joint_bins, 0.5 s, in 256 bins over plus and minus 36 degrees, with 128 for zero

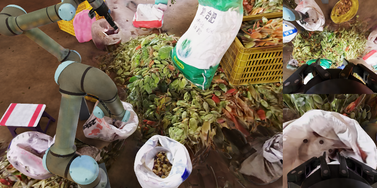R joints 138 -50 124 -165 -90 -143, 216 98 170, 0 0 -100, 21 -98 0, 44. L joints 72 -126 111 -104 -81 -15, 378 412 749, 49 1 -87, 0 100 1, 88. Camera 135 -687 1368, 24 60 -76, 93 -36 1

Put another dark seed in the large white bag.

127 146 124 114 128 127 128 128 128 128 128 128 128 255
